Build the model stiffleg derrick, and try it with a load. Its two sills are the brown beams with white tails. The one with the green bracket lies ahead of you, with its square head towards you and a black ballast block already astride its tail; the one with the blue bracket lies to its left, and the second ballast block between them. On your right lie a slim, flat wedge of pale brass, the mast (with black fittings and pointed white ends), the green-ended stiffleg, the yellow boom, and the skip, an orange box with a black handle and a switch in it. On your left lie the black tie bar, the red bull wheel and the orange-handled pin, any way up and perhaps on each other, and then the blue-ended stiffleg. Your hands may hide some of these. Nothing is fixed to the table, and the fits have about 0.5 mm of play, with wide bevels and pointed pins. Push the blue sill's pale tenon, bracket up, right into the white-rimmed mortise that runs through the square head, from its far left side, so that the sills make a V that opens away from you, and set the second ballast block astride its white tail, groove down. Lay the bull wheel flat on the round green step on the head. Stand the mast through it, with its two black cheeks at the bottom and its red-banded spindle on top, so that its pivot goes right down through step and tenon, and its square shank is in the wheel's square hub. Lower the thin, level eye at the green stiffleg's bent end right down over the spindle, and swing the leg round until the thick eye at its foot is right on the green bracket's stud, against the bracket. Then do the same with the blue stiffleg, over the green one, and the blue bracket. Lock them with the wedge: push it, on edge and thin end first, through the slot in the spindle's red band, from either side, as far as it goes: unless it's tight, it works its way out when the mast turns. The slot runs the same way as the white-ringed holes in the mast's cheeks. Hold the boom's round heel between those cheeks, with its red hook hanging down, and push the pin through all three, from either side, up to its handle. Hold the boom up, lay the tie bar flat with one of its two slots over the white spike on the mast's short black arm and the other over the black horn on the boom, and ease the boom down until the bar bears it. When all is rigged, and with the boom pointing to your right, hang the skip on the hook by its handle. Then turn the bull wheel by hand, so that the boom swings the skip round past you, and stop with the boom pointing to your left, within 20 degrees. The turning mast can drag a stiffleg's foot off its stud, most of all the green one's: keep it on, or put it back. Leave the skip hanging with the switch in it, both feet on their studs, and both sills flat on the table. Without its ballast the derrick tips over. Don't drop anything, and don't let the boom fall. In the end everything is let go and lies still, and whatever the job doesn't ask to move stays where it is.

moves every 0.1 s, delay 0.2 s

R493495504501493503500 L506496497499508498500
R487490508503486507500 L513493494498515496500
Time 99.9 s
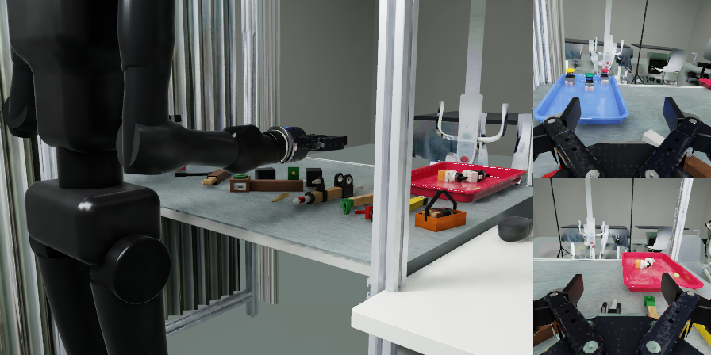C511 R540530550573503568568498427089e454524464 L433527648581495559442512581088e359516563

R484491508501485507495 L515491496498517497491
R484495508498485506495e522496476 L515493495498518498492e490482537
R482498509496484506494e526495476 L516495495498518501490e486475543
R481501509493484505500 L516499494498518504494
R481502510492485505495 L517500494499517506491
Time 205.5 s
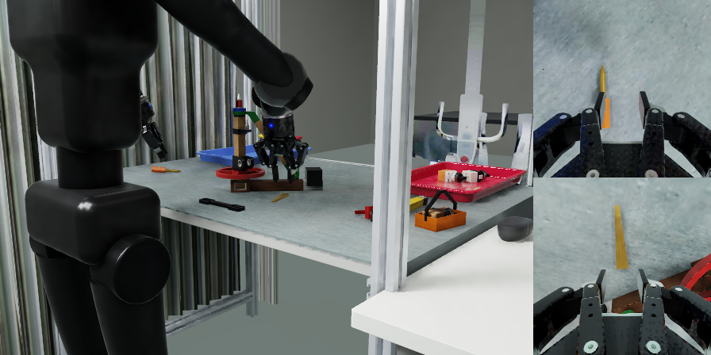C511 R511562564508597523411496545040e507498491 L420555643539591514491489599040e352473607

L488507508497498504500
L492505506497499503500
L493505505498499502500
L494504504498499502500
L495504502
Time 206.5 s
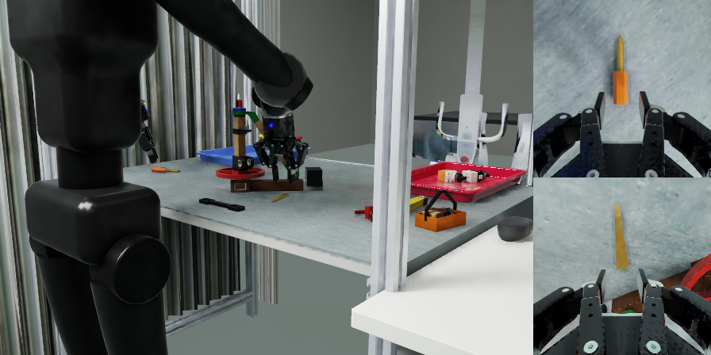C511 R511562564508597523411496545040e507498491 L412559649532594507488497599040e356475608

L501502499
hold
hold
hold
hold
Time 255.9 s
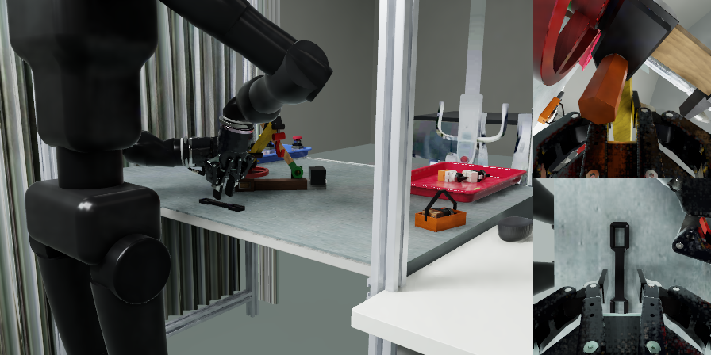C511 R472567543482596522567496574036e513495472 L498541569599503512504581442023e383521551

R498503499499501500493
R499501499499500500485
R500500500500500500485
R500500500500500500485
R500500500500500500488
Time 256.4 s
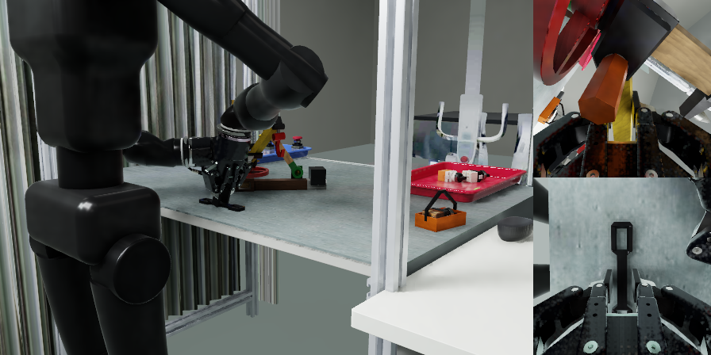C511 R471570543482596521568497573019e512497473 L498541569599503512504581442023e383521551

R500500500500500500490
R500500500500500500492
R500500500500500500495
R500500500500500500495
R500490500
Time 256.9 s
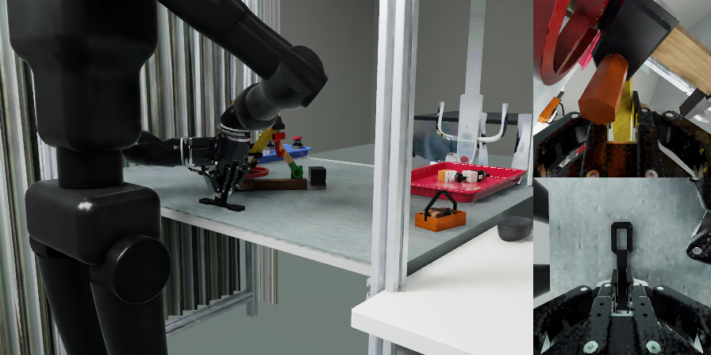C511 R471570543482596521568497574012e512497473 L498541569599503512504581442023e383521551

R500480500
R502475502
R502475501
R502485501
R502496501
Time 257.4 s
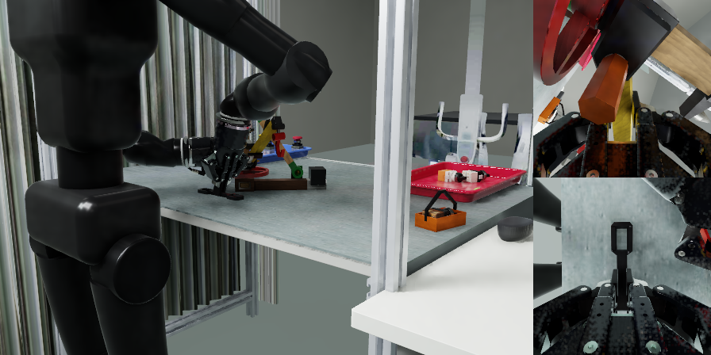C511 R471561543481596521568497574012e514495472 L498541569599503512504581442023e383521551

hold
hold
R512480493500502499490
R524461486499504499490
R530452489499505498490
R530451492500505498490
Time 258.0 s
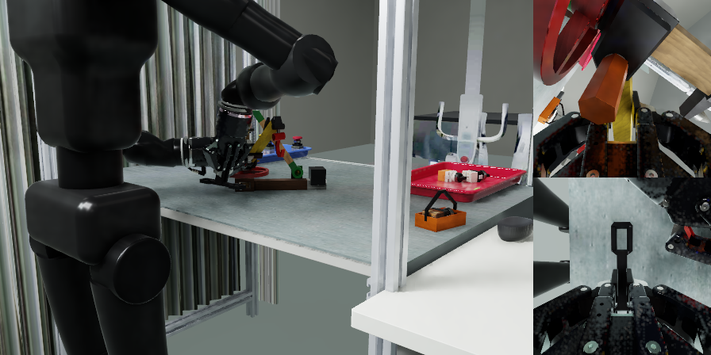C511 R475552539482596520570498572012e518489469 L498541569599503512504581442023e383521551

R530450497500505498490
R531451499499506497490
R529450506500506497490
R528449510500506497490
R528450517500506497490
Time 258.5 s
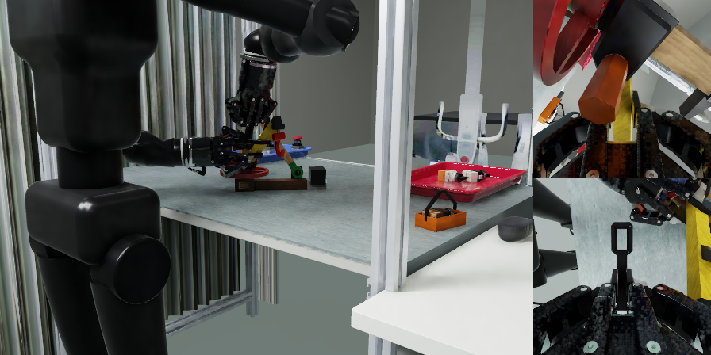C511 R489527537486597518576499565012e525474465 L498541569599503512504581442023e383521551

R527451522500507497490
R520457533499508497490
R516463541499509497490e503470541
R502484541499508498490e500476540
R495501536499507497490
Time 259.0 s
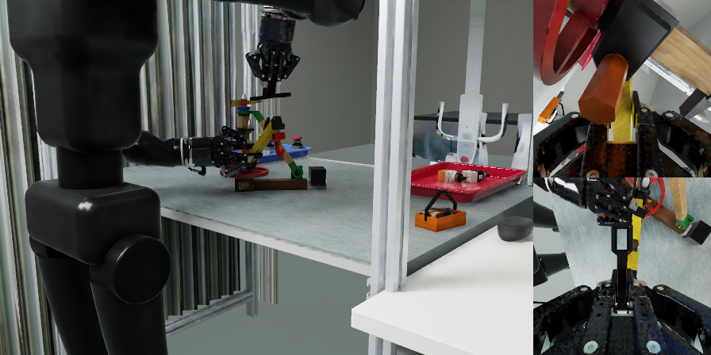C511 R501505550492598517585498553012e528463475 L498541569599503512504581442023e383521551

R490510530498505498490
R493507519
R492509512499501500490e498489513
R492512510500502500490e498487511
R494511508
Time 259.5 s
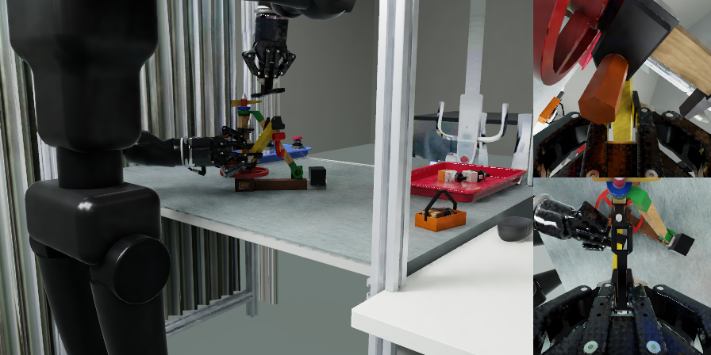C511 R498508563495599515589497545012e526459489 L498541569599503512504581442023e383521551

R494510507499501499490
R494508506
R495507505e498494508
R496507504500501500490e499492506
R498504504
